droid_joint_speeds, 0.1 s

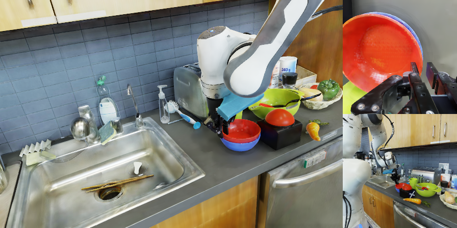R joints 23 15 -2 -131 -25 147 39, 515 176 72, 14 -18 -97, -4 98 -19, 19. Camera -25 587 481, 83 -36 -43, -45 -89 -12

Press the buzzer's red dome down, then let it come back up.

[-0.06, -0.42, 0.01, 0.05, 0.43, -0.44, -0.43, 1.00]
